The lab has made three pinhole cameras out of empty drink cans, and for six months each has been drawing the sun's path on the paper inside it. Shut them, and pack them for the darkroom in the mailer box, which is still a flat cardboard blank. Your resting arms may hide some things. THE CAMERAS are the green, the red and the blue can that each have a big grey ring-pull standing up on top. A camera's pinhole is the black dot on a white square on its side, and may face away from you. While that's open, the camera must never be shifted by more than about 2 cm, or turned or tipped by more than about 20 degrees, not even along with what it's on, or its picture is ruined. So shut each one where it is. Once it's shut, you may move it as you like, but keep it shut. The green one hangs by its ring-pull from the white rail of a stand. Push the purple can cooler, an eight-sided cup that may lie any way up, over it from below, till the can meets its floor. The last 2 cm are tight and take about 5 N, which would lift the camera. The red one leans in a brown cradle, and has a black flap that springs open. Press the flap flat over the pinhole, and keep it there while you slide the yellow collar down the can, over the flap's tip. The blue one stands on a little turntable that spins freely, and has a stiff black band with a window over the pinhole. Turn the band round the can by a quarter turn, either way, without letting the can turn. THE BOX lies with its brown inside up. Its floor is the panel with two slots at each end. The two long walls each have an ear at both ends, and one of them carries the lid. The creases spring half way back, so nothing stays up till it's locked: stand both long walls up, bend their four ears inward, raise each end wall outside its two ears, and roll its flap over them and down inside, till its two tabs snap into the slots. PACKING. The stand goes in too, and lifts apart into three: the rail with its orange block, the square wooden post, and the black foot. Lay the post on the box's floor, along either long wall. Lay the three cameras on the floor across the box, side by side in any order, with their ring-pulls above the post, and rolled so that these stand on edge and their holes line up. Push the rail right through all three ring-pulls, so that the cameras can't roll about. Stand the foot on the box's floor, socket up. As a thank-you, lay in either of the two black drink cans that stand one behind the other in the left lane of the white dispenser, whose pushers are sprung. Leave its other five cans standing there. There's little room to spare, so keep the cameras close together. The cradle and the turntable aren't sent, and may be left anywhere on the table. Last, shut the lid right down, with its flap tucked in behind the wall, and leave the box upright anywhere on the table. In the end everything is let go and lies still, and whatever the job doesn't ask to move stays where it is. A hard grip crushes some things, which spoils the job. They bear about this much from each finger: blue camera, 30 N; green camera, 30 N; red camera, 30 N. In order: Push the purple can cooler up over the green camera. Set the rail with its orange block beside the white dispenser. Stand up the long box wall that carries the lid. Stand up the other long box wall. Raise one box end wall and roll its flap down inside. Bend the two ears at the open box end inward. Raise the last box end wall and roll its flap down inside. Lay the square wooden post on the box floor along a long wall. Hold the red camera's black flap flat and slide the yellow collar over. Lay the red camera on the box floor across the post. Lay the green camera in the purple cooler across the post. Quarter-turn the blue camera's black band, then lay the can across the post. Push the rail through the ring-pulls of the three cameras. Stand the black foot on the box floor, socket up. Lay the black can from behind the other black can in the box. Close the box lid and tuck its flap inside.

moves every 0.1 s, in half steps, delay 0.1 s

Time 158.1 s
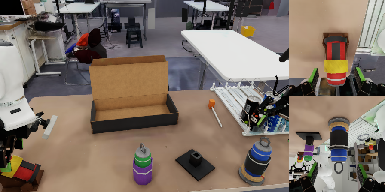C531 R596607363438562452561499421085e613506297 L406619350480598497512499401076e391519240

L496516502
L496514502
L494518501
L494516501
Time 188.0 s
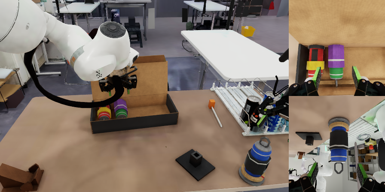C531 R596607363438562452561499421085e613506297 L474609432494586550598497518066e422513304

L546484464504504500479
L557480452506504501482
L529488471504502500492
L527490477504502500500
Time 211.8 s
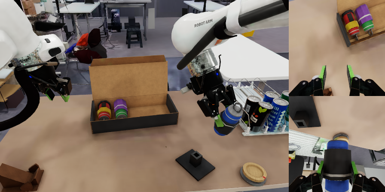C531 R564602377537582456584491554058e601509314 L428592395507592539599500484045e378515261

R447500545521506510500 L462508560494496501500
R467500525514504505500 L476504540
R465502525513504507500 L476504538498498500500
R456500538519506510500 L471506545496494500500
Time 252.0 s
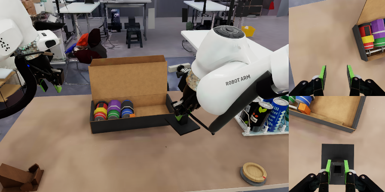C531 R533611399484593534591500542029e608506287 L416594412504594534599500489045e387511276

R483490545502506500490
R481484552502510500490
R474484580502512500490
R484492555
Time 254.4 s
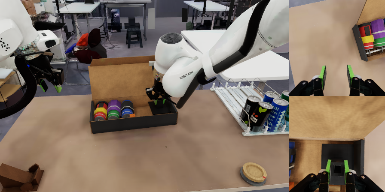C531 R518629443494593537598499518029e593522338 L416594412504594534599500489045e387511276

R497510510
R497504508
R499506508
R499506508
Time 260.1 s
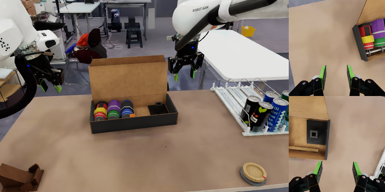C531 R548593437504600503596495529068e600515329 L416594412504594534599500489045e387511276

R540480500484496496500
R535490496484494494500
R553492493479492492500
R573482497475492491500
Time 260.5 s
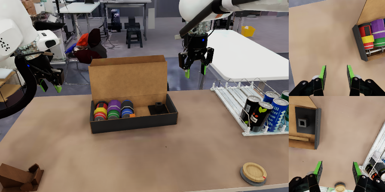C531 R557591435510599492594494533068e601518334 L416594412504594534599500489045e387511276

R568488501475492493500
R565496495475492491500
R559496496477492492500
R562500498477492492500
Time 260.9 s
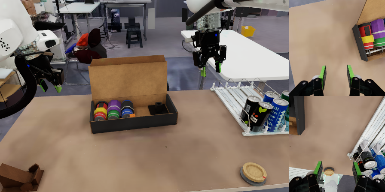C531 R574590435517595473592495539068e602524343 L416594412504594534599500489045e387511276

R567502497475492491500
R564506499477492492500
R564506501477492494500
R565504497477492494500
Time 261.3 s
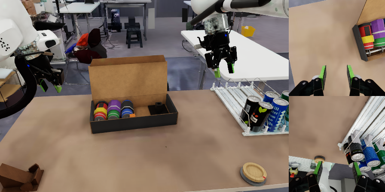C531 R586591434524588460589496545068e602530350 L416594412504594534599500489045e387511276

R561504498479494494500
R536502500486496497500
R526500499488496497500
R528498497488496497500
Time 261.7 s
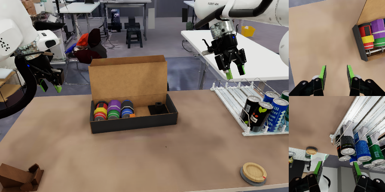C531 R596592433529582450588498548068e603537357 L416594412504594534599500489045e387511276

R532504499488496497500
R526504501490496497500
R518500500492496497500
R514498499494498499500
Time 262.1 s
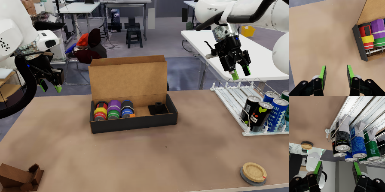C531 R602592433533577445586498550068e602541360 L416594412504594534599500489045e387511276

R514502499494498499500
R516502500
R514502499494498499500
R512500499494498499500
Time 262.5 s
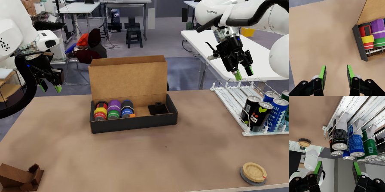C531 R605593432534575443586499551068e602543361 L416594412504594534599500489045e387511276

R508502501
hold
hold
hold
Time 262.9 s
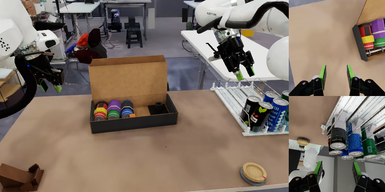C531 R606593433535574442586499551068e602544362 L416594412504594534599500489045e387511276

hold
hold
R501528492490492495500
R501556486481486488500
R503558492481486486500
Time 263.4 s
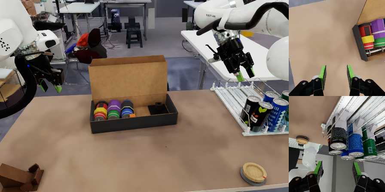C531 R606600430543566438582500557068e601545363 L416594412504594534599500489045e387511276

R505548494491492493500
R513536489
R511528489500500500500
R507530487
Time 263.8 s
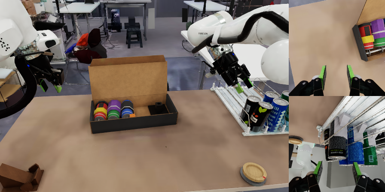C531 R608607429545564437581500558068e600546363 L416594412504594534599500489045e387511276

R503526488
R505520490
R507516491
R505516490
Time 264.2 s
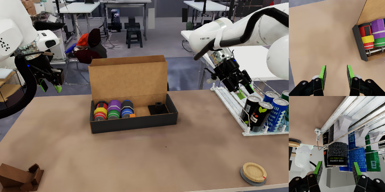C531 R609611426546563437581500559068e602543361 L416594412504594534599500489045e387511276

R505518488
R503512494
R502508496
R503510494
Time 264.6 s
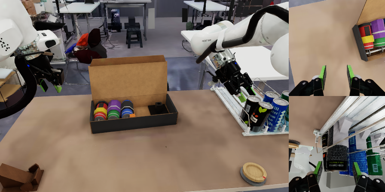C531 R610613425546563437581500559068e602541360 L416594412504594534599500489045e387511276

R503514490
R503512492
R503510494
R500506498
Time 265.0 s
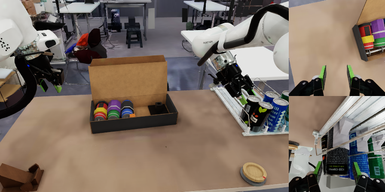C531 R611616423546563437581500559068e603540359 L416594412504594534599500489045e387511276

hold
hold
hold
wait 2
R500500500500500500460
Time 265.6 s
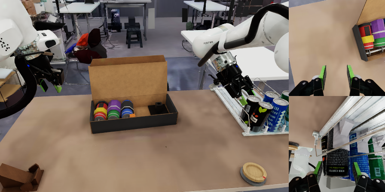C531 R611616423545563437581500559068e603539359 L416594412504594534599500489045e387511276

R500500500500500500460
R500500500500500500460
R500500500500500500460
R500500500500500500460
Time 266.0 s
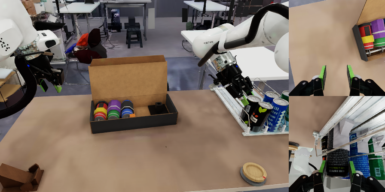C531 R611616423545563438581500559052e603539359 L416594412504594534599500489045e387511276

R500500500500500500460
R500500500500500500460
hold
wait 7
R500476500 L505498511491494487500
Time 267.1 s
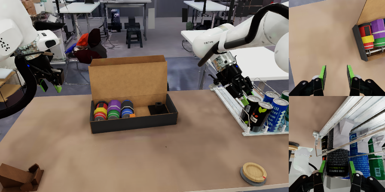C531 R611616423545564437581500559052e603539358 L416594412504594534599500489045e387510278

R500452500 L510496521483488474500
R500432500 L509494529479490470500
R500434500 L513494527481490470500
R502444500 L513496526481490470500
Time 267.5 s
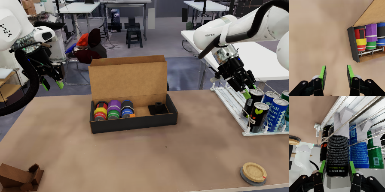C531 R611605423545564438581500558052e603537357 L419593416521595522598479500045e391510285

R502442500 L509494527479490470500
R483440494 L511492529479490470500
R463444486 L513492529481490470500
R444462480 L510496523485492474500
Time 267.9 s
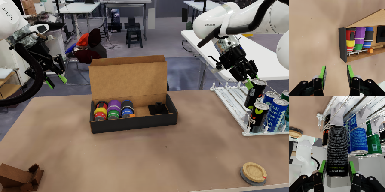C531 R607594422545564438581500559052e601537356 L421592421541591510590458514045e403510296

R438474480 L506496521488494479500
R436480479 L506494519488494481500
R459486488 L501496512491496487500
R454494495512504505490 L505496515490494483500
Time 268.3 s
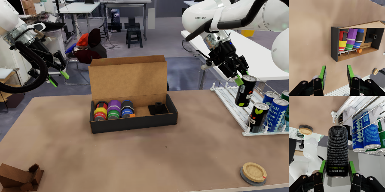C531 R594590419545565439581499559052e597534353 L422591424553585504582448523045e418514309

R444500500523508510490 L512494521485490474500
R452494495517506508490 L502498518488494481500
R454498495519504508490 L506498523488494483500
R444518512527508513490 L516488522485490474500
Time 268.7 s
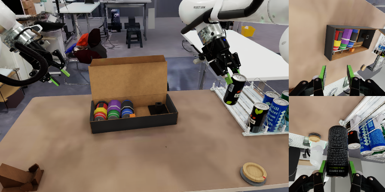C531 R583591420537577449584496554052e597529348 L425590428566575499571438534045e420519318

R457510506521506510490 L498498516490494481500
R460500498519506508490 L500502520490494483500
R444514512527508511490 L516490522484490476500
R453512505521504510490 L504496519488494481500
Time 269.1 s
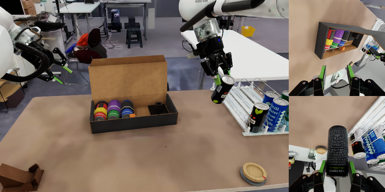C531 R572593422528588462587493549052e598523342 L426590431576564496559432544045e419523325

R458504500519504508490 L498502520488494481500
R446510513527510513490 L514488524485490474500
R457510510521506510490 L504496521490492481500
R458508498521504506490 L498502520488492481500
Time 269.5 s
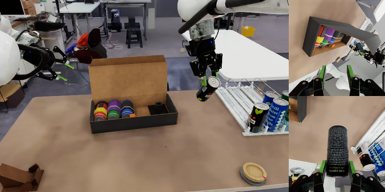C531 R564594423521594474589492545052e599519335 L426590434584553496547429553045e416528331

R444510512529508511490 L512488521484490476500
R455510505521504510490 L504496519490494481500
R460508498519506508490 L500502520490494481500
R446510515527510513490 L510488521485490474500
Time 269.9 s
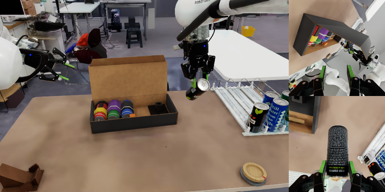C531 R552596426512599492592492537052e600514326 L429588438592538496532429563045e413533337

R453510507523504510490 L502496520488492481500
R456510498519504508490 L498502518490494483500
R448510513523508510490 L506490519488492481500
R443514508523506508490 L504494519488492481500
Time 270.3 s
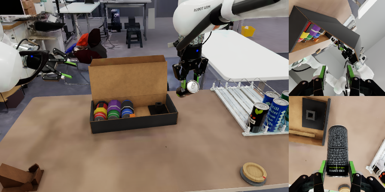C531 R542598427505600506594493533052e600512322 L430587441596526498520432571045e411536340

R444514500521504506490 L502500518488492481500
R441510508523506510490 L504492521488492479500
R437514508523506510490 L504494521488492479500
R437516504523506508490 L502498518486492478500
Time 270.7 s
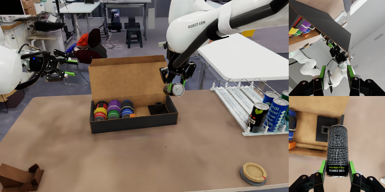C531 R527602428499597524596495527052e598511319 L431586445599511502505438579045e408539342

R435514505525506509490 L502494518486490478500
R437516508525506509490 L502494520488490479500
R437518508525506511490 L504496521488490479500
R439514510523506510490 L504496521488492479500
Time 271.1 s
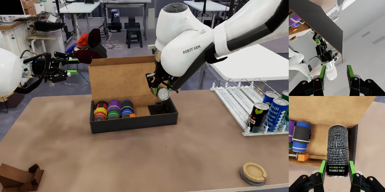C531 R515605428494592539597497522052e596512319 L432585448600498507493446584045e407540343

R447512507521506508490 L502498518490492483500
R463508506516504504490 L499498512493494487500
R477514508510502503490 L497498506497496494500
R483518510508502503490 L496498504
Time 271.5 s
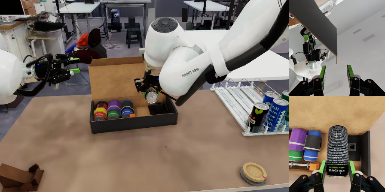C531 R507608428491587549598499519052e593513321 L433585450599489511485451586045e406542344

R483520508508502503490 L496498504
R485514507506502503490 L496500504
R489508505
R491506507504500500490
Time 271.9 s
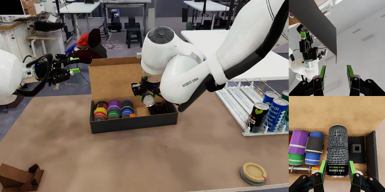C531 R504612429491585551598500518052e592515324 L432585450599489511485451586045e406542344

R489508507506500501490
R489508507506500503490
R491508507
R493504505
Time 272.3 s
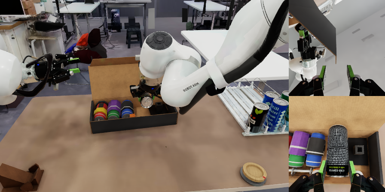C531 R502614429490584553598501518052e591515325 L432585451599489512484451586045e406542344

R496498504
R498496504
R502498504
R502498504
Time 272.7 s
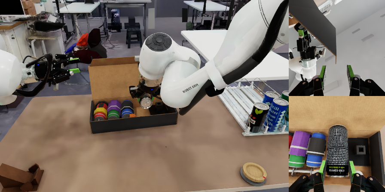C531 R502615430490584554598501518052e590516325 L432585451599489512484451586045e406542344

R500496504
R498496502
hold
hold
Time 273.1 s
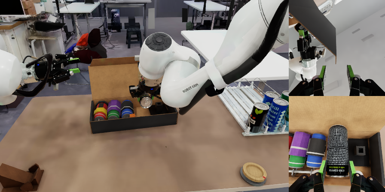C531 R502614430490584554598501518052e590516326 L432585451599489512484451586045e406542344

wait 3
R500520502
R500540502
R498554504
R498546504
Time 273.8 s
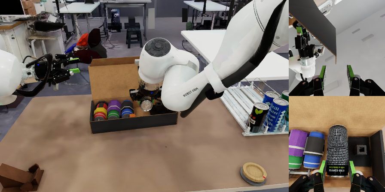C531 R502621430490584554598500518052e589517327 L432585451599489512484451586045e406542344

R500522504
R498520502
R498522502
R498530502
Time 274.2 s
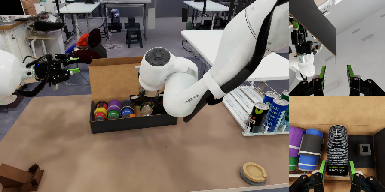C531 R502628430490584554598500518052e587519330 L432585451599489512484451586045e406542344

R498520502
R498510504504500500490
R498510502
R498514502504500502490
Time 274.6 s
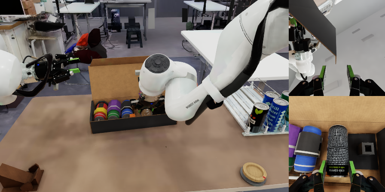C531 R502630431490583555598500518052e586521331 L432585451599489512484451586045e406542344

R498514504
R500512504504500500490
R498514502
R498512500
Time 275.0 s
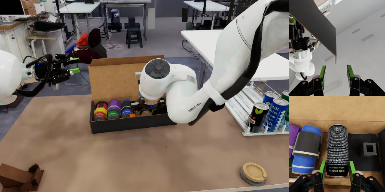C531 R502632431490581557598500518052e585521332 L432585451599489512484451586045e406542344

R500506500
hold
hold
R500502500500500502514
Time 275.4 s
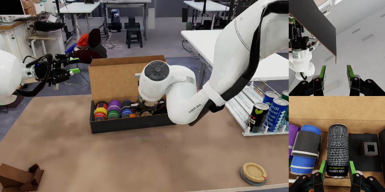C531 R502633431490581557598500518052e584522332 L432585451599489512484451586045e406542344

R500502500500500502510
R500502500500500500510
hold
hold
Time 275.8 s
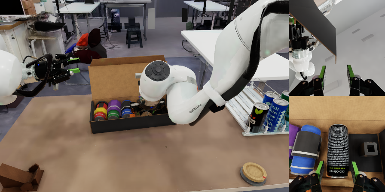C531 R502633431490581557598500518062e584521332 L432585451599489512484451586045e406542344

hold
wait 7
R500478500
R500456500
R503428486
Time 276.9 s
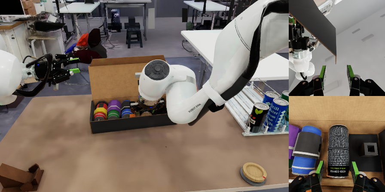C531 R501629432490581557599500517062e586520330 L432585451599489512484451586045e406542344

R507418473
R512408459
R512404457
R509446473
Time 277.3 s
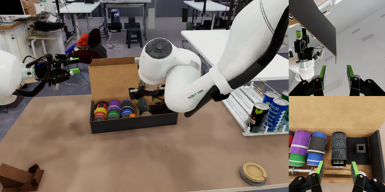C531 R502607424490581558599500517062e591514321 L432585451599489512484451586045e406542344

R505490490
R502514504
R499502506
R500494502
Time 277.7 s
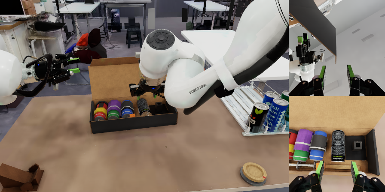C531 R503608424490581557599500517062e593512318 L432585451599489512484451586045e406542344

hold
hold
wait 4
R513484475500500500460 L514498499
R525470452500500500460 L528496501502500500500
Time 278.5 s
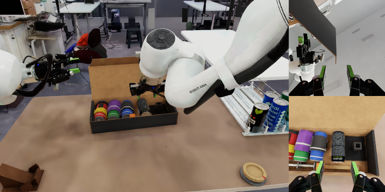C531 R503607423490581557598500517058e595511315 L433585451599489511485451586045e407541344

R531462437500500500460 L538496502
R532470441500500500460 L534496501
R534476447498500500463 L530496501502498500500
R535476451498500500474 L526496501
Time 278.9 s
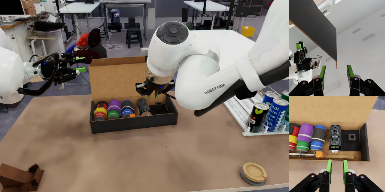C531 R511599410490581558599500517011e603507303 L441584451599489511485450585045e409540343

R535476453492490497484 L532496501
R537484456486480495494 L532496501
R542490462481474494500 L534496501
R540492464481472492500 L534496503
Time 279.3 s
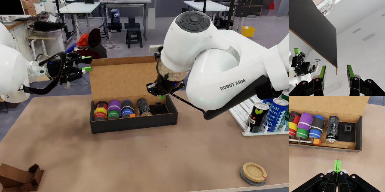C531 R518596402486586550596498529000e609506294 L447583452599489511485450585045e411539342

R540494466479472492500 L520498502
R541494470481472492500 L506500499
R541494472483474492500 L496500498
R533498475484478494500 L498498498
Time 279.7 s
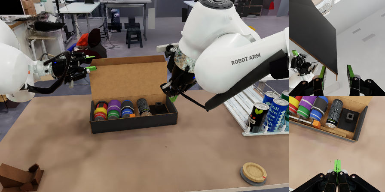C531 R527594396484592535588497548000e616506290 L449583452599489512484450585045e412538342

R522498480486482495500
R511498491492490497500
R509496491494492497500
R511498489494490497500
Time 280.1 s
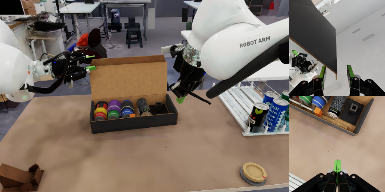C531 R531594393484595526582498557000e620506289 L449583452599489512484450585045e412538342

R515498489492490499500
R513498493494492499500
R509498491494492497500
R509496491494492497500
